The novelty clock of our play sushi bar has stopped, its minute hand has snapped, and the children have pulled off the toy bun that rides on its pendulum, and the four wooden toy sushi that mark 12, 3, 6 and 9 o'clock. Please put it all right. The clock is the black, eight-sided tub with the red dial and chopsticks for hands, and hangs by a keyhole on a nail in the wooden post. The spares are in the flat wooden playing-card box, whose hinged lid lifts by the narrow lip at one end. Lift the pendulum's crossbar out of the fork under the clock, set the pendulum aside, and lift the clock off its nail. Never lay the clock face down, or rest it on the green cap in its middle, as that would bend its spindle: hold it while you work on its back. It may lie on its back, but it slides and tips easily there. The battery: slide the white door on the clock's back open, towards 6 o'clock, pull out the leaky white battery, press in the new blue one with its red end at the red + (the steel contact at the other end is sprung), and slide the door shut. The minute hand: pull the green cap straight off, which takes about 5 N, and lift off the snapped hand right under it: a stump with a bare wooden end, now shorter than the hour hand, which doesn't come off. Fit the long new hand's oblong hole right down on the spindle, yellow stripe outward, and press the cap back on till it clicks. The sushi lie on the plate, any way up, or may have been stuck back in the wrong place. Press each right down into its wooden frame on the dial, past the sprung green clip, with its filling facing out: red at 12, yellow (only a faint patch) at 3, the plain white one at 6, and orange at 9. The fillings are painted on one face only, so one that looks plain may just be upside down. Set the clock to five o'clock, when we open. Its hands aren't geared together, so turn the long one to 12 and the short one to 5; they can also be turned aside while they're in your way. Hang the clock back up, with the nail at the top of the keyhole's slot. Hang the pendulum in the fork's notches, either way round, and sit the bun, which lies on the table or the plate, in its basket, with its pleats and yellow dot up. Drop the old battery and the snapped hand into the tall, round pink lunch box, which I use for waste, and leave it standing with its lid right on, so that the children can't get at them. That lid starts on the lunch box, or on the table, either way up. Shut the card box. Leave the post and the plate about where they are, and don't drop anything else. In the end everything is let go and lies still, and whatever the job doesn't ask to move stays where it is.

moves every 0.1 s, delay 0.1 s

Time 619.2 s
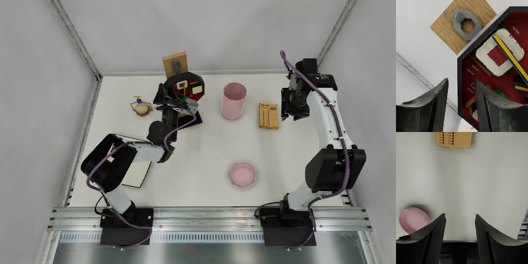C560 R579694373502594534600500496037 L467668394510459591569569523034

L501504502497499501500
L502504500497499501500
L502503499497499501500
L503503498497499501500
L503501497
L503500497
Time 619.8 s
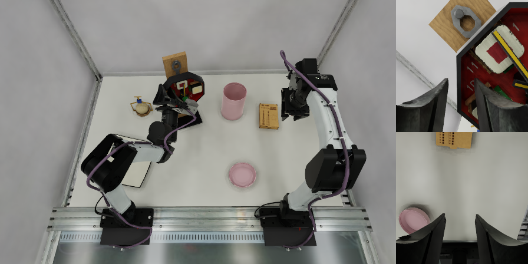C560 R579694373502594534600500496037 L466669394510460591569569523034

L506498491
L507496486
L508494481
L506490479
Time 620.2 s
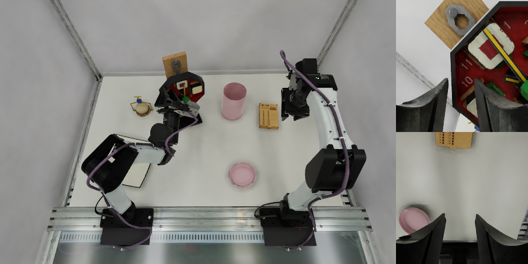C560 R579694373502594534600500496037 L468671392511462592569570521034

L504485477
L504484476501497501500
L492496472498500496500
L480508469494502490500
